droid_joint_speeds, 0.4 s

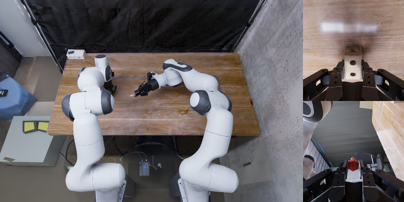R joints -15 61 33 -85 52 90 -82, 530 95 173, -52 85 4, -12 -3 -99, 21. L joints 4 44 1 -93 0 119 -38, 602 309 28, -31 -1 -95, -2 -100 2, 28. Camera -91 2 1246, 46 0 -89, -1 -100 0

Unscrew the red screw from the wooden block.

[0.00, 0.24, 0.09, 0.13, 0.08, -0.13, -0.12, 1.00, 0.01, -0.01, -0.02, -0.01, 0.02, 0.01, -0.02, 0.34]
